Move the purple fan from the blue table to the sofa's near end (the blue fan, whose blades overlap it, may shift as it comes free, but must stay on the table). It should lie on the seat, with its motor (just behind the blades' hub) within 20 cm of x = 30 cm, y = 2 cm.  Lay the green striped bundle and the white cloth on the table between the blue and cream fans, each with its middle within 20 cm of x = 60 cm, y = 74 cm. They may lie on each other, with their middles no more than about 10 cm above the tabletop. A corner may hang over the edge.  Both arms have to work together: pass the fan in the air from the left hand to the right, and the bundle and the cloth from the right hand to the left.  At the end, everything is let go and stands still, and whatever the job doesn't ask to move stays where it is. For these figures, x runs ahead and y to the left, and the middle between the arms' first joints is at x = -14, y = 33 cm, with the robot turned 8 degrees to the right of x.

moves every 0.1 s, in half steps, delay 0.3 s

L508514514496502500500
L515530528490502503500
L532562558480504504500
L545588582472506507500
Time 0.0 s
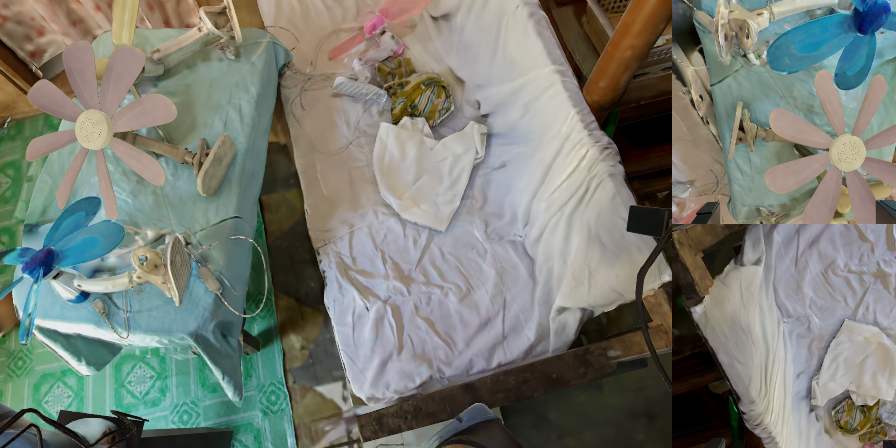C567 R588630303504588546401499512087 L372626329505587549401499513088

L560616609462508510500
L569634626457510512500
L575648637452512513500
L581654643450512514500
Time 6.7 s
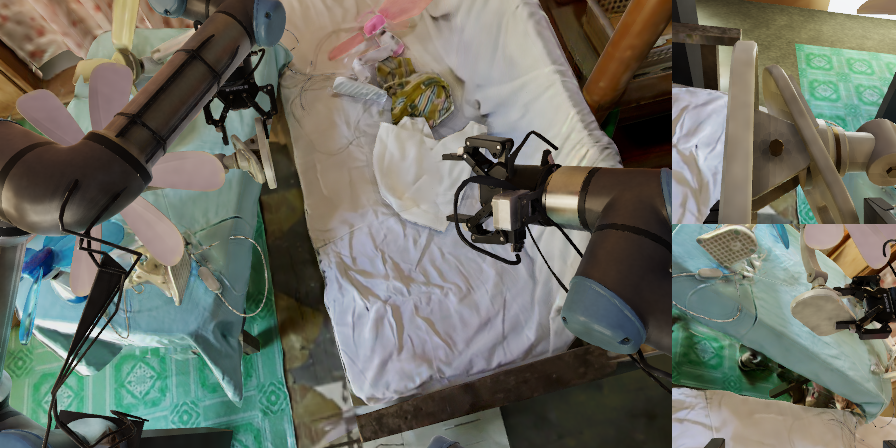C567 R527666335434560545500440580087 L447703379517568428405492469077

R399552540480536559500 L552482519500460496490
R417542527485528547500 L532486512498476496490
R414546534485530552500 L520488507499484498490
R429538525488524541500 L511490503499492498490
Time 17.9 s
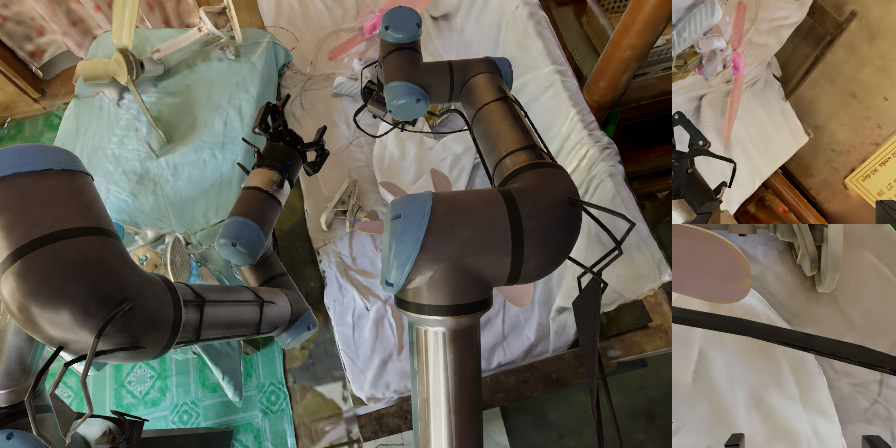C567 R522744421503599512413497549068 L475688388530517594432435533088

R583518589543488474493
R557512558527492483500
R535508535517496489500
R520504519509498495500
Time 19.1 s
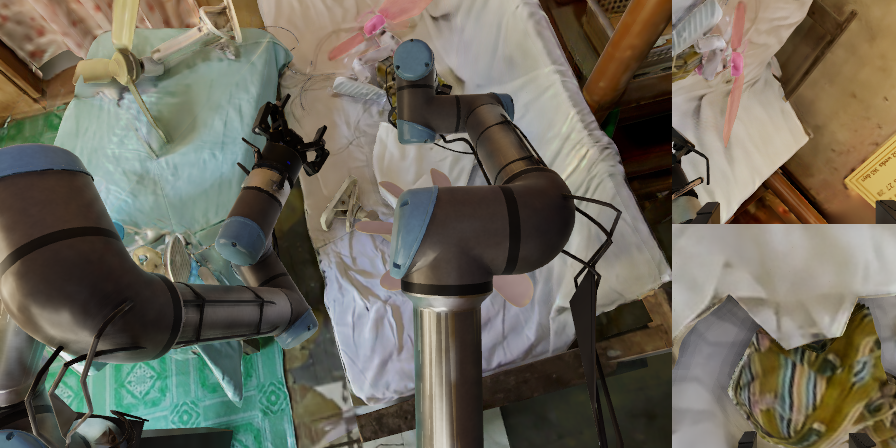C567 R541748442519587545408500540055 L475688388530517594432435533088

R505512513
R508526527
R517550552
R523568572
R525576575
R526578572
R523572558
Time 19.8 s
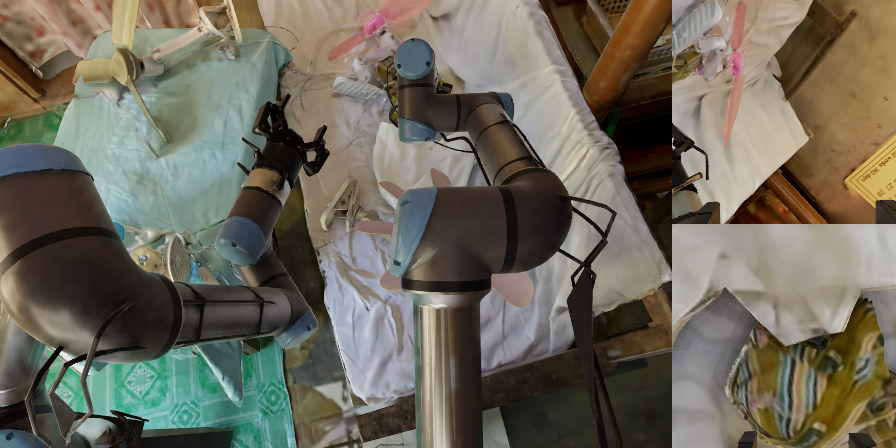C567 R543753448519587545408500540055 L475688388530517594432435533088

R519566547
R515558535
R512554530
R509540520499500498460
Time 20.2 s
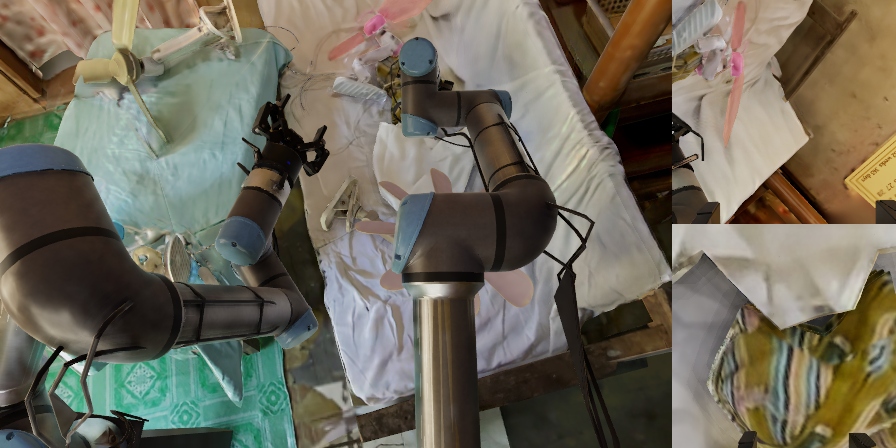C567 R545761455519587545408500540055 L475688388530517594432435533088

R507526512499500498460
R504516507499500498460
R504508503
R503504501500500500461
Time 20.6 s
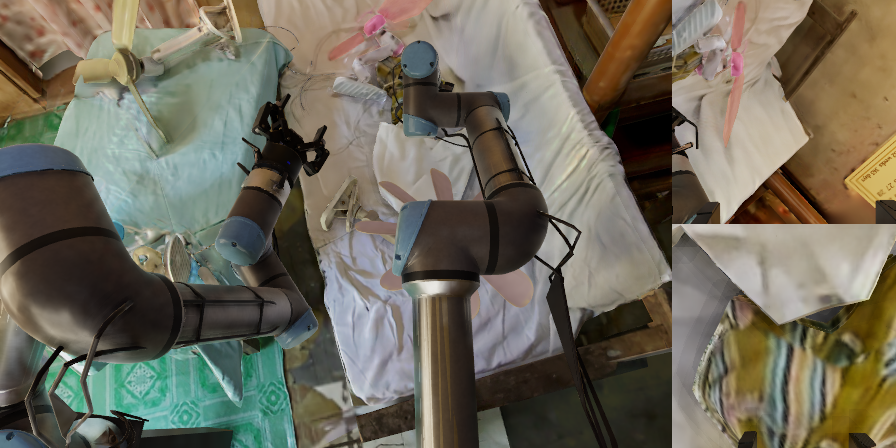C567 R547767459519587545408500539047 L475688388530517594432435533088

R502504499500500500476
R501508497500500500485
R501506497500500500486
R501486497500500500490
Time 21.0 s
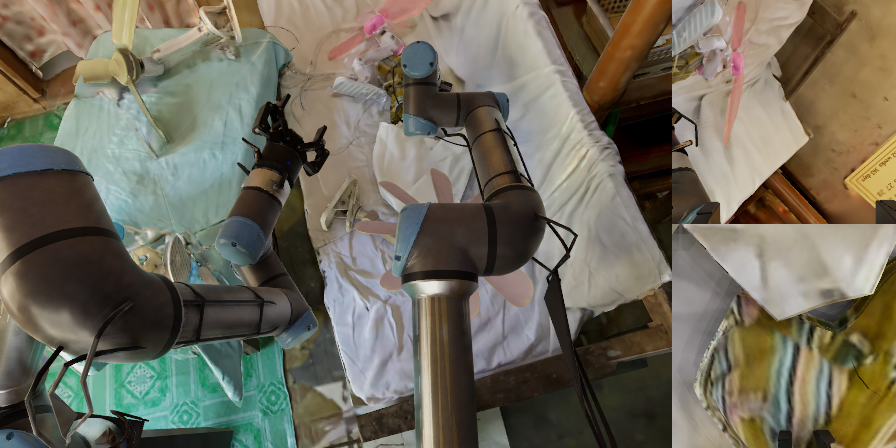C567 R547767459519587545408500539012 L475688388530517594432435533088

R499464498500500500490
R499436498500500500490
R497412499
R495382498500496500491
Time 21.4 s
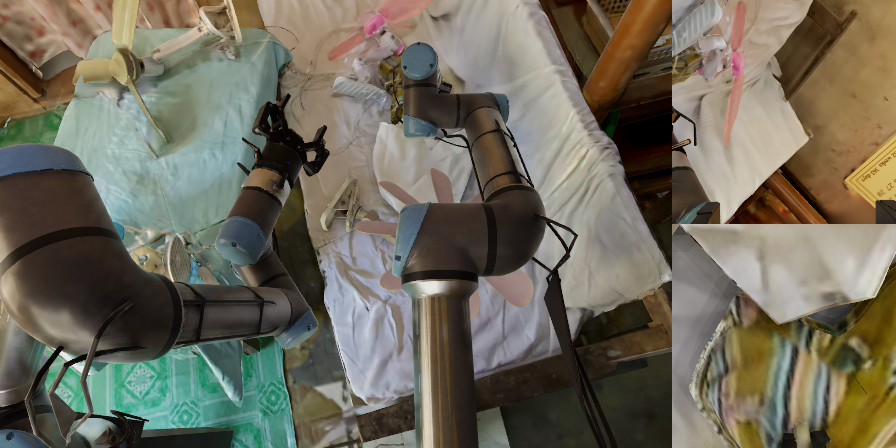C567 R547767459520587545408500539010 L475688388530517594432435533088

R491362496500492500491
R484340493500486500491
R479324491503484501491
R473314485503480501491
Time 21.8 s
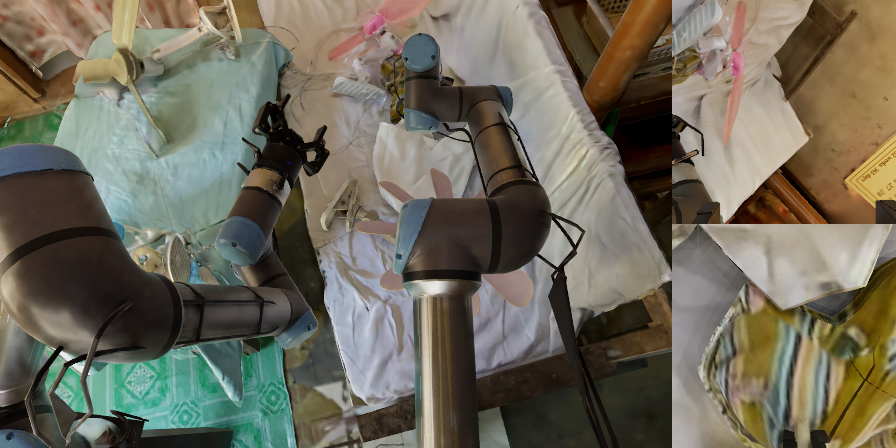C567 R547758458519588544408501539010 L475688388530517594432435533088

R468308479503478501491
R458308469503474501491
R447308461502470499491
R431314449502466499491
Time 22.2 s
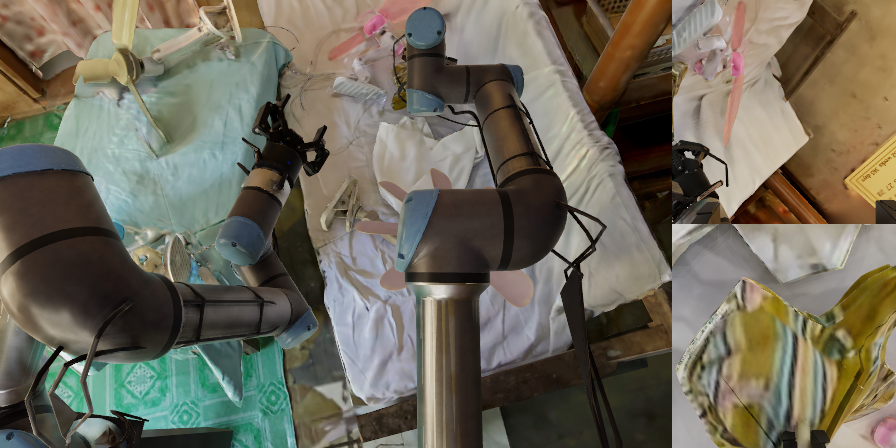C567 R544735456515588546405500531009 L475688388530517594432435533088

R418318438502464499491
R407326426500460500491
R397332417501458502491
R390338412501456502491
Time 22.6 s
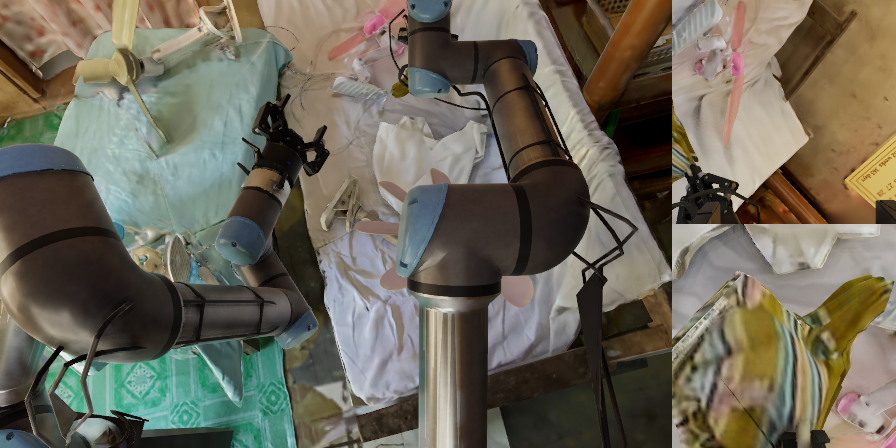C567 R538717451510588547402501520009 L475688388530517594432435533088

R388340409503456501491
R385342408503456501491
R386342405503456501491
R386344405503456501491
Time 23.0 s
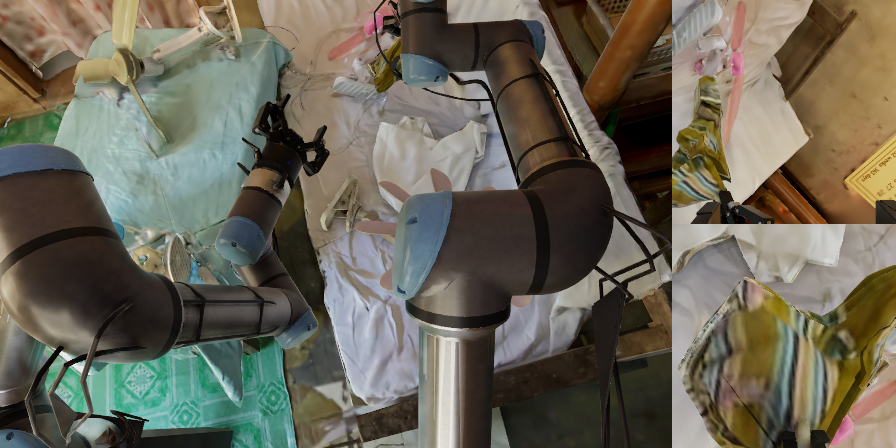C567 R526698442501588548400500503009 L475688388530517594432435533088

R386344405502456499491
R391350409502456499491
R394356412502458499491
R412378427501466502491
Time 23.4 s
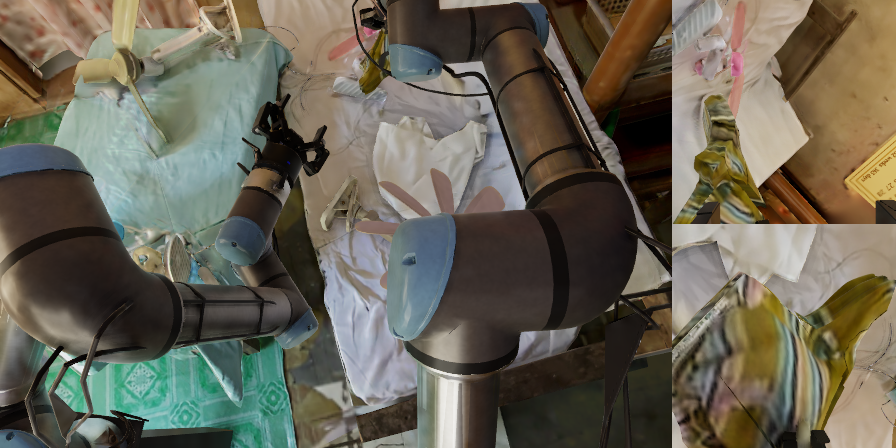C567 R511678429491588547402500482009 L475688388530517594432435533088

R429400441501472502491
R453430460501482502491
R470452475503488501491
R482466487503494501491
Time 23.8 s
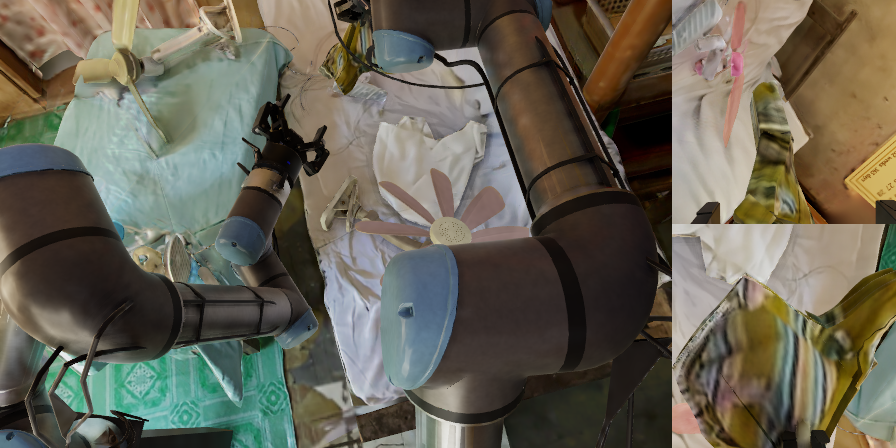C567 R501666421485588546405500469009 L475688388530517594432435533088

R489476492
R493482495
R494484497
R496486497
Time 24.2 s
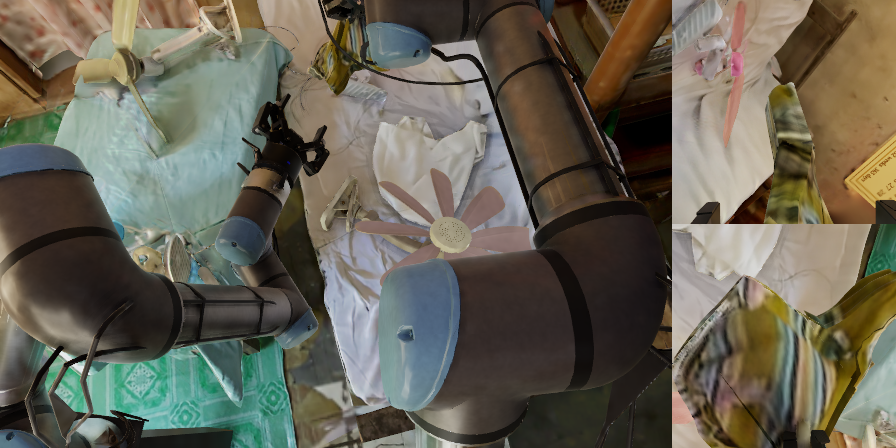C567 R498662418483588545407500464009 L475688388530517594432435533088

R497490499
R500494500
hold
hold
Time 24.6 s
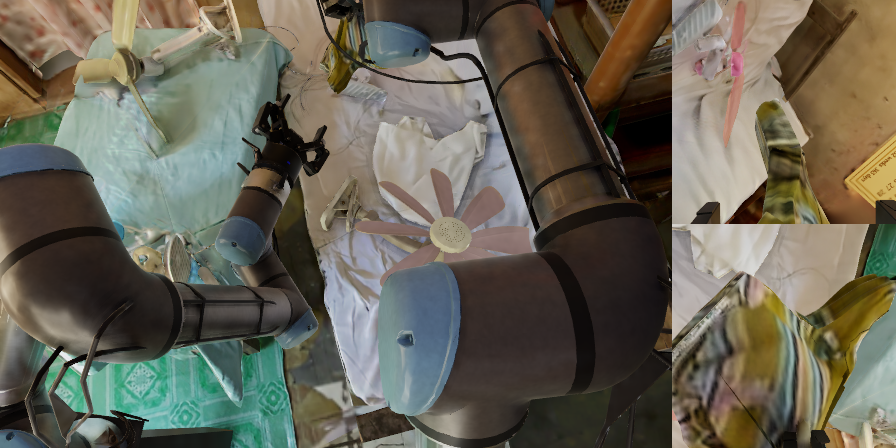C567 R497660418482587545407500464009 L475688388530517594432435533088

hold
hold
hold
hold
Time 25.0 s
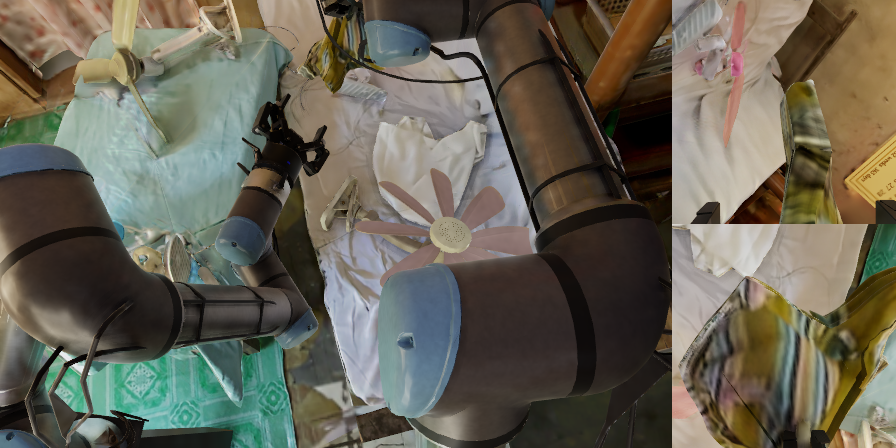C567 R497659418482587546407500464009 L475688388530517594432435533088

hold
hold
hold
hold
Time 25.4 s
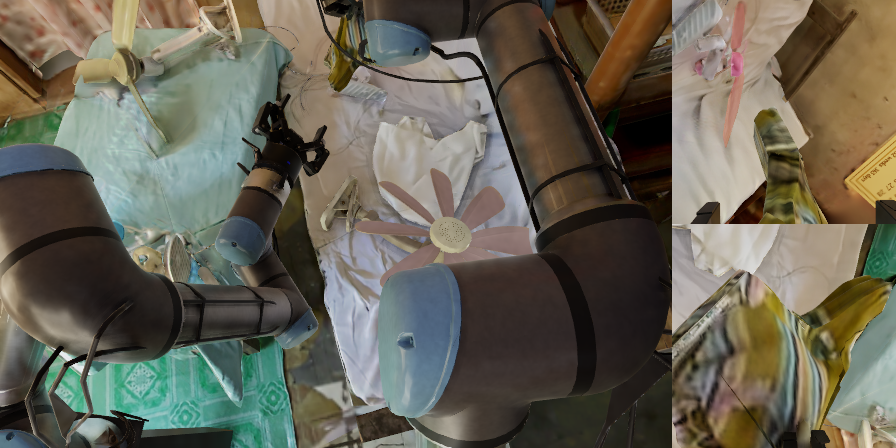C567 R497659418482587546407500464009 L475688388530517594432435533088

hold
hold
hold
hold
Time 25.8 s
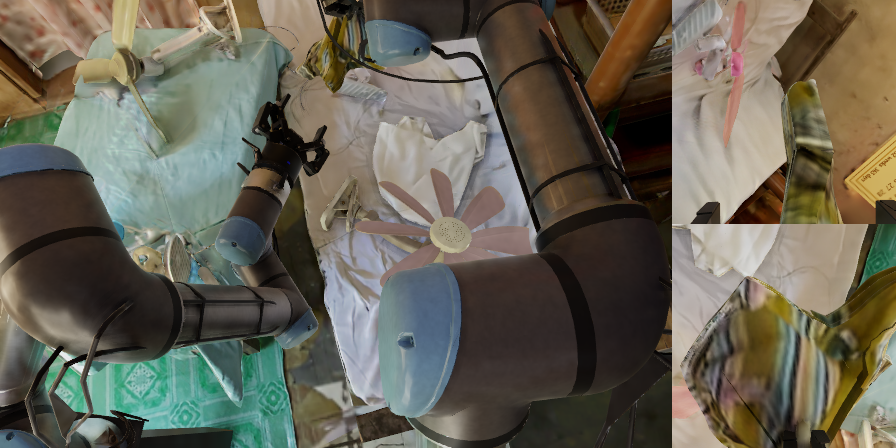C567 R497660418482587546407500464009 L475688388530517594432435533088

hold
hold
hold
hold
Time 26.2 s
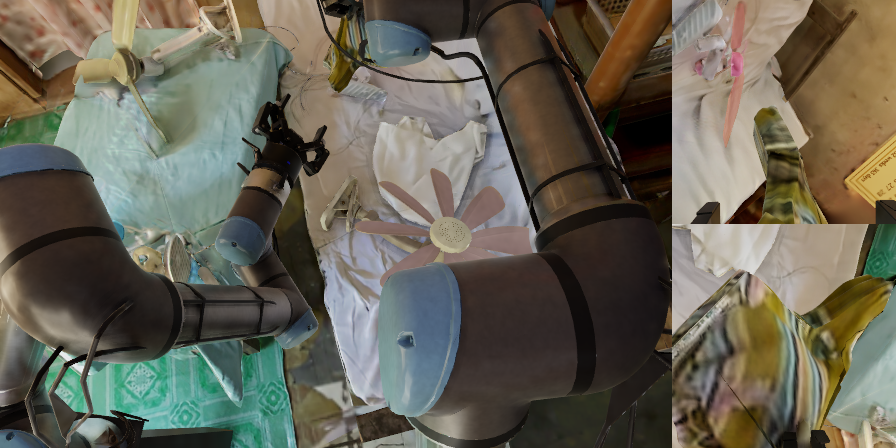C567 R497660418482587546407500464009 L475688388530517594432435533088

hold
hold
hold
hold
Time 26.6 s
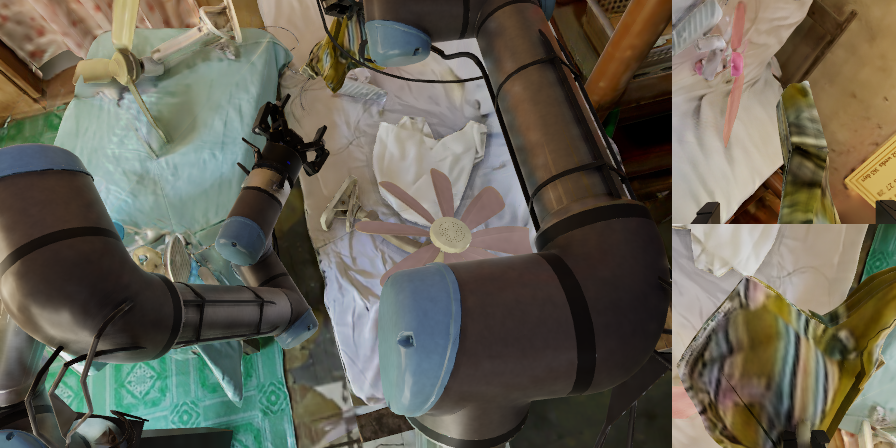C567 R497660418482587546407500464009 L475688388530517594432435533088

hold
hold
hold
hold
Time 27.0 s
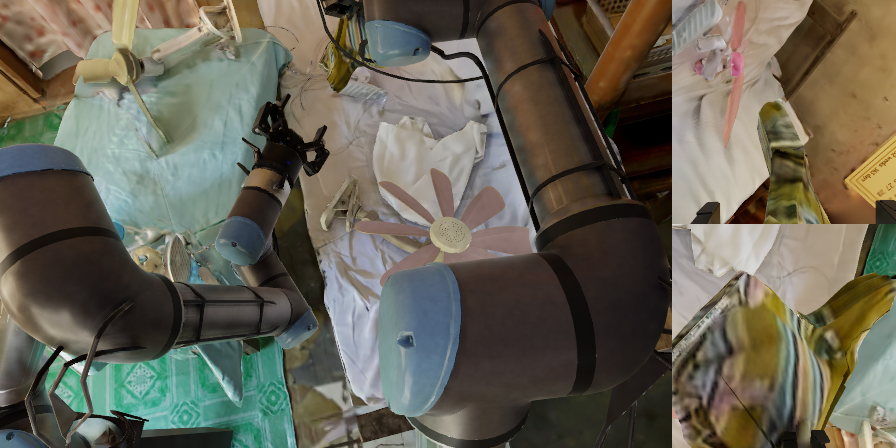C567 R497660418482587546407500464009 L475688388530517594432435533088

hold
hold
hold
hold
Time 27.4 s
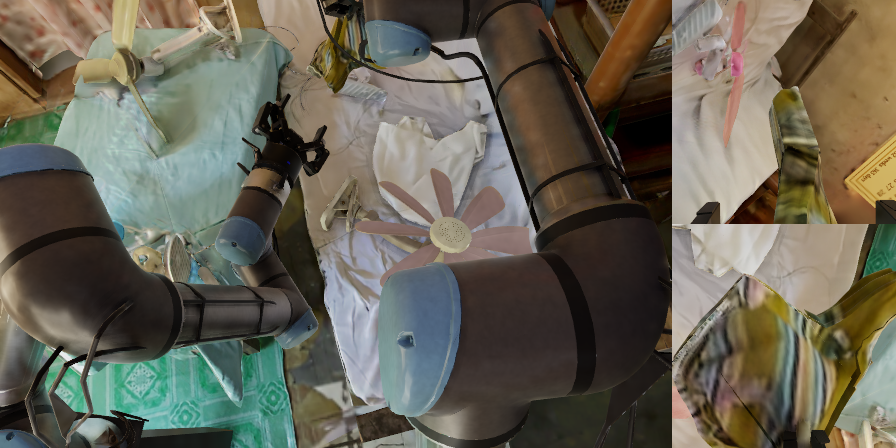C567 R497660418482587546407500464009 L475688388530517594432435533088

hold
hold
hold
hold
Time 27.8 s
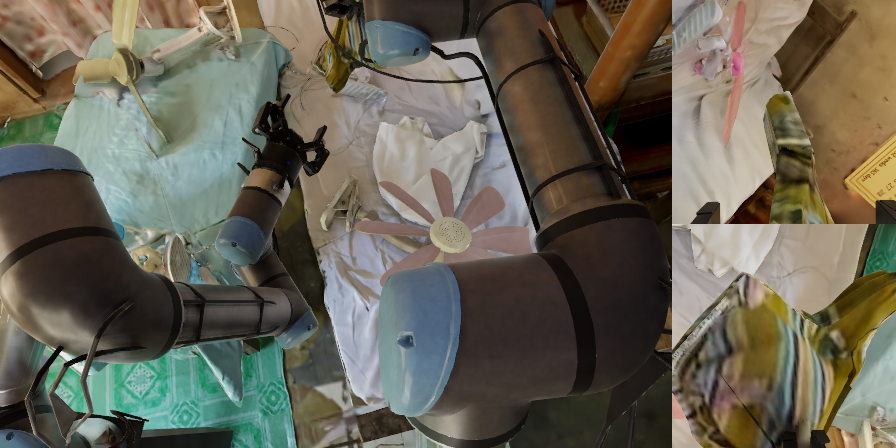C567 R497660418482587546407500464009 L475688388530517594432435533088

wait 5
L504502520
L507502542
L514506579
L520508610
L524512626
L528514633
L530516629
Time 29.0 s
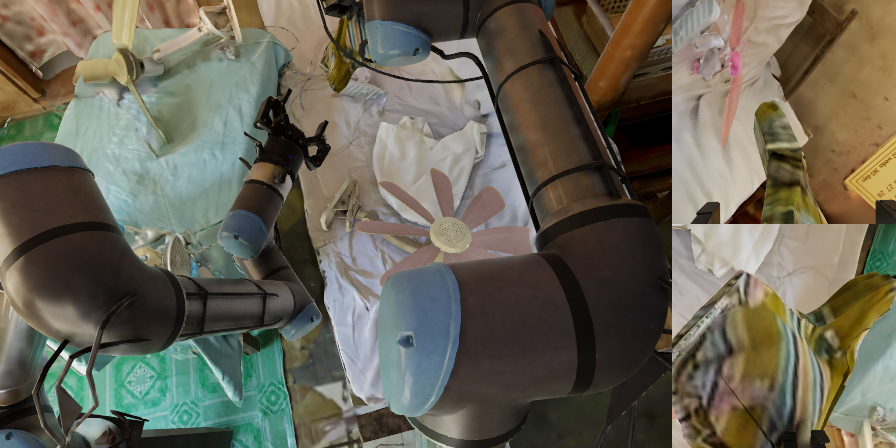C567 R497660418482587546407500464009 L477688396530517594432435533088

L532518624
L529518607
L526516593
L520512565500502500460
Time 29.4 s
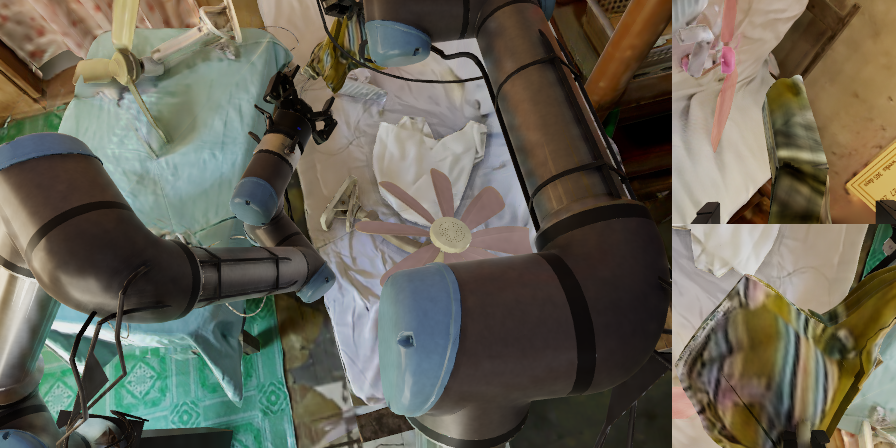C567 R497660418482587546407500464009 L480690410530517594432435533088

L512508543500502500460
L506504524500502500460
L504502511
L501502506501500502460
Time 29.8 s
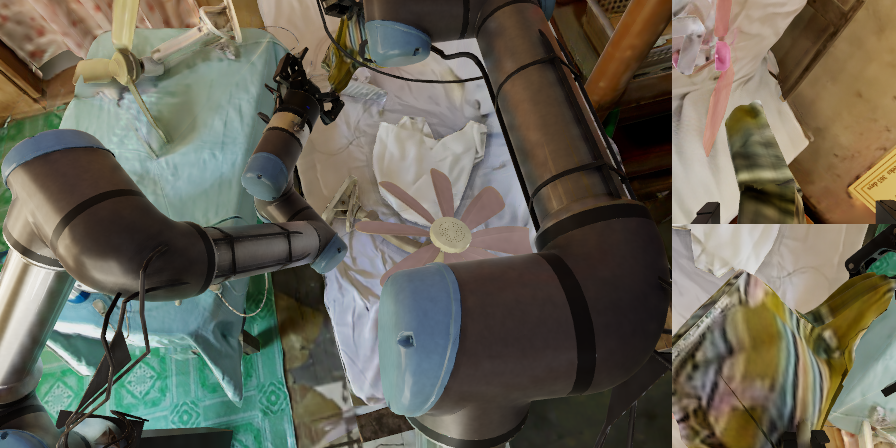C567 R497660418482587546407500464009 L483692420530517594432435534088

L502500504501500502460
L501500502500500500460
L500500500500500500460
L500500500500500500461
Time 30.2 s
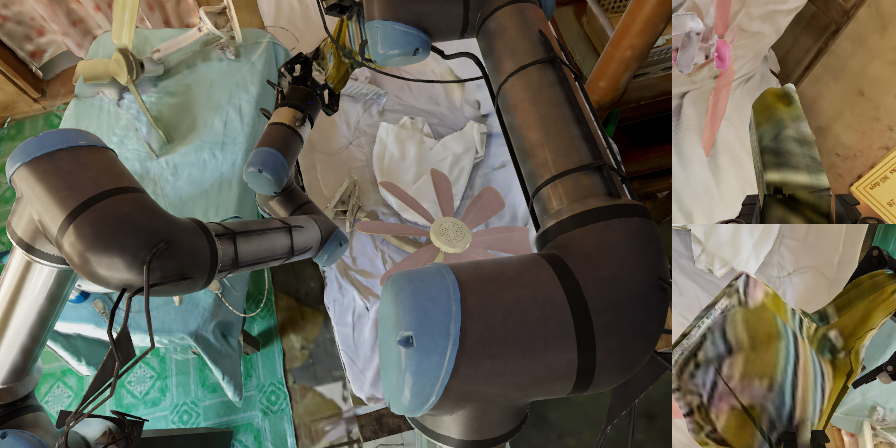C567 R497660418482587546407500464009 L483692422530517594432434534043

L499502498500500500470
R498500501500500500531 L499502498500500500470
R500500500500500500531 L499502498500500500471
R515486494500500500539
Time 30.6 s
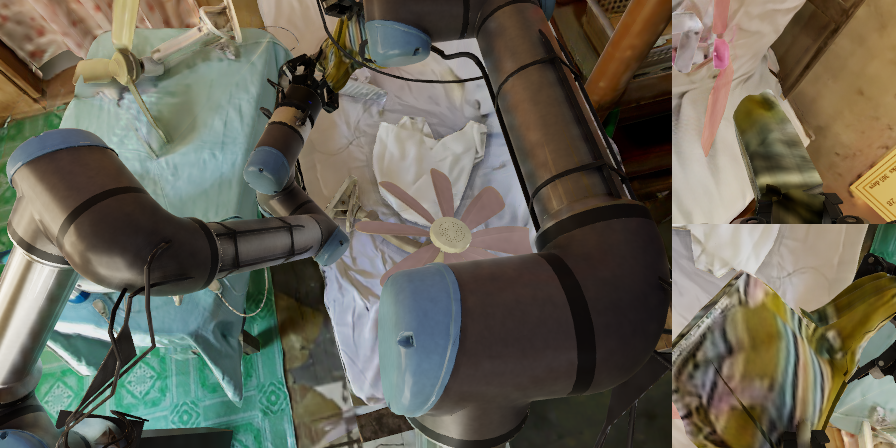C567 R497660418482587545407500464009 L483692422530517594432434534030

R532472487500500500539
R546488484500500500533 L482498496497494506490
R554508482500500500518 L461496492493490513490
R543546490500500500508 L420494483488478527490
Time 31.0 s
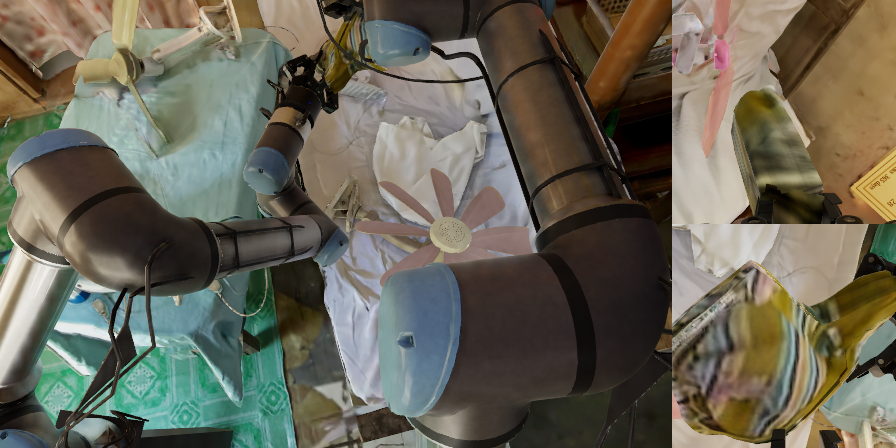C567 R499658417482587546407500464042 L483692422530517594433434534029

R529574498500500500507 L384490475485468538490
R516596505 L346490466479458553490
R509610509 L319490461476450561490
R504622511 L301488454473444567490
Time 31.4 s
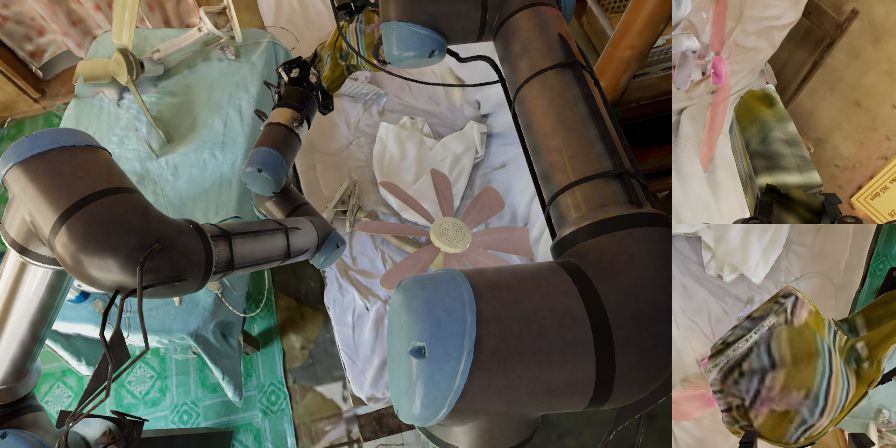C567 R504661416482587546407500464055 L477693420523523595436431532029

R501626511 L290488451472442570490
R500628512498502496500 L282490449471438568490
R500630512499506494500 L278492449473438567490
R498634513499510489500 L273498449474434560490
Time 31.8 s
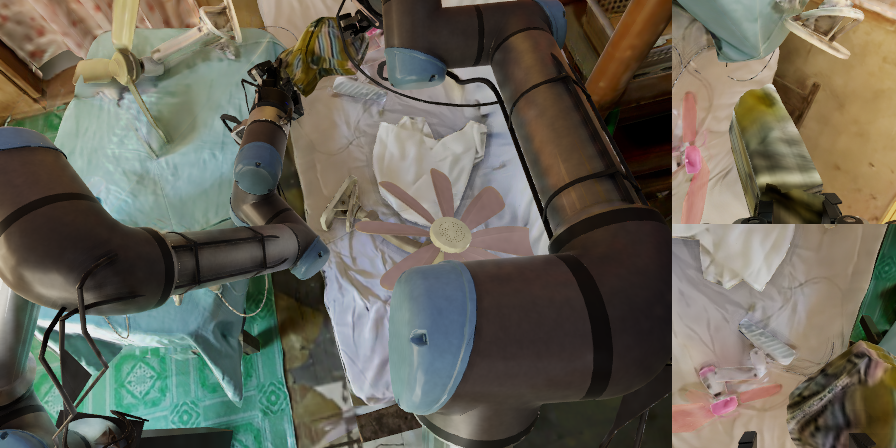C567 R505673417482587546407500464055 L455693416495535593449419528029

R495636512498514488500 L272504447475434555490
R494642510498518483500 L272512447479432546490
R494644510496522480500 L273520449482430537490
R491650509497526474500 L273528449488428527490
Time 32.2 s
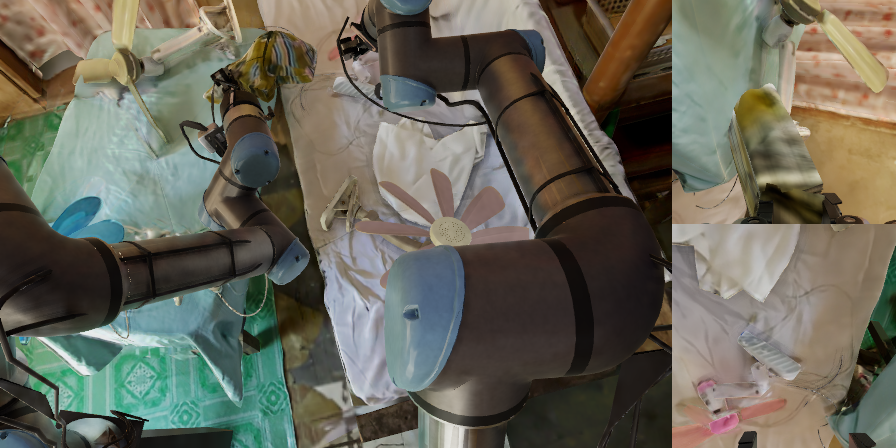C567 R505690419487588546406503467055 L425694409457541581466410527029

R491654509495532471500 L274536451491426521490
R488654511497536465500 L277542452496426514490
R487658509495540462500 L280548452499426510490
R487658509496542459500 L281552451501424506490
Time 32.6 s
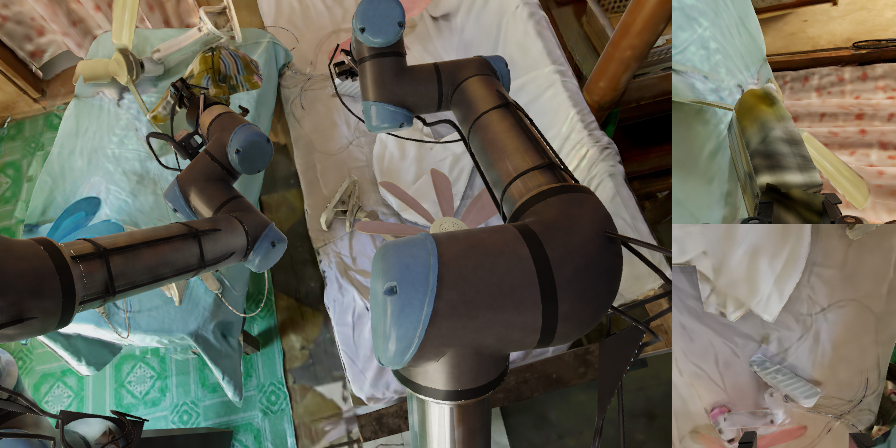C567 R504706420499589546404511476055 L401697404433539563470408525029

R486660508495544457500 L281556451500424504490
R486660508495544457500 L283560450502424504490
R486660508496544456500 L283562450502424504490
R485660506496544456500 L304580459502434504490
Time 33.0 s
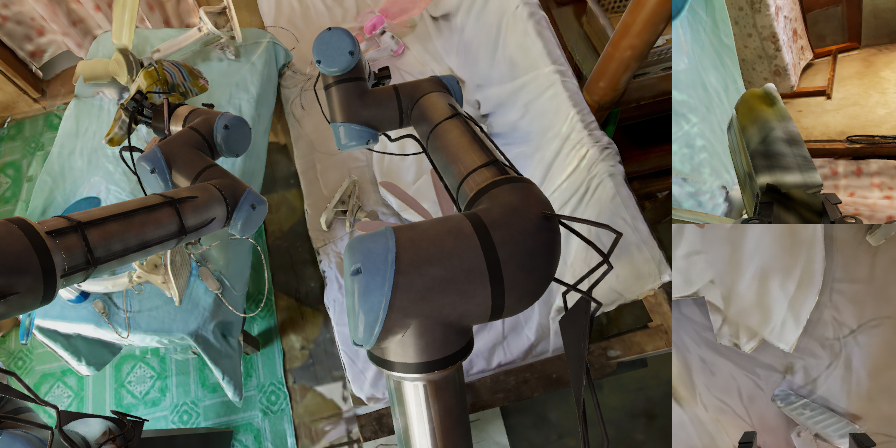C567 R502724421520588542404526492055 L374704398415536539467407516029

R485658506496542456500 L326598466502442504490
R489636504496536463500 L365622479501460502490
R490616503497530470500 L398640490501474502490
R494580501497520479500 L432638496500486500490
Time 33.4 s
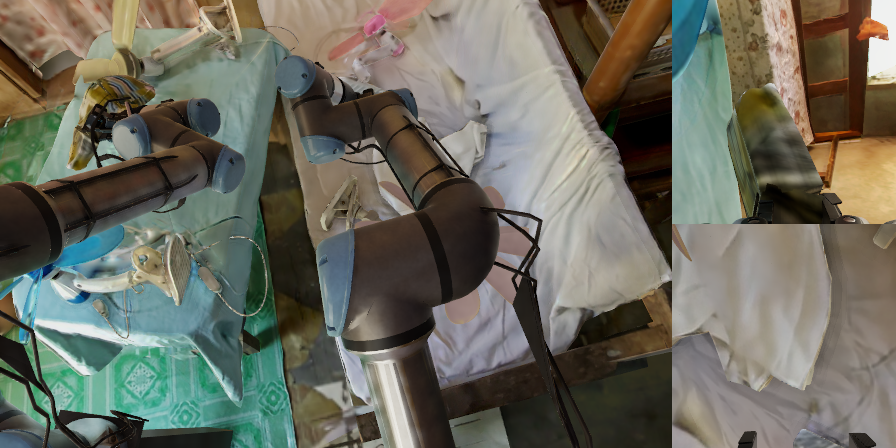C567 R501743423543583535410543509055 L349713393407535512465406505029

R496552500499514487500 L455634502500492500490
R499530498498508492500 L474618503
R499516498 L484606504
R499510498 L492590502
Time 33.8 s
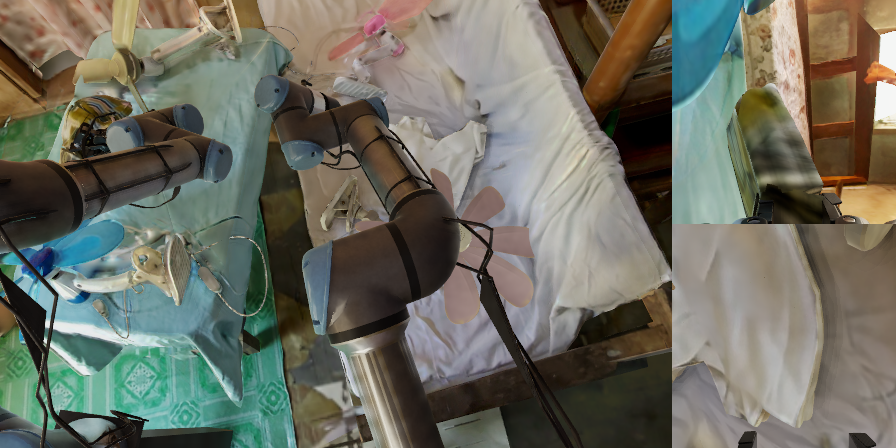C567 R499755423556578528417553518055 L338729391406534502466406501029

R499506498 L495578503
R499504498 L496554502
R501504497 L499534503
L499518503
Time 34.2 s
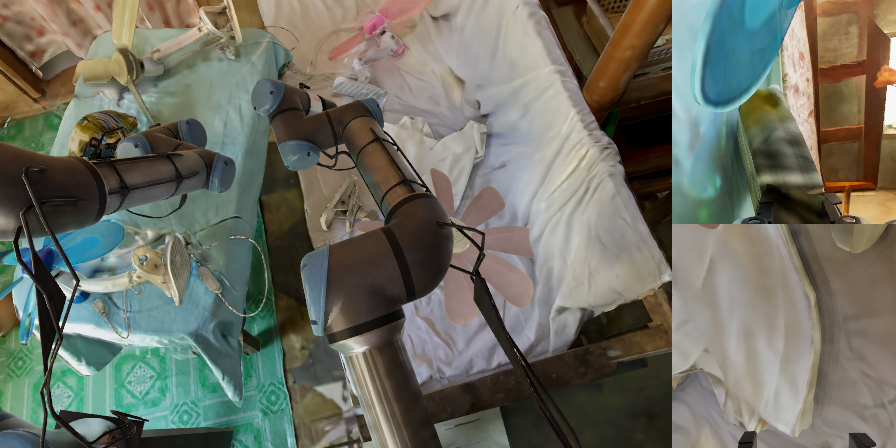C567 R499757423558577526419555520055 L336742392406534501466406501029

L499508503
hold
hold
hold
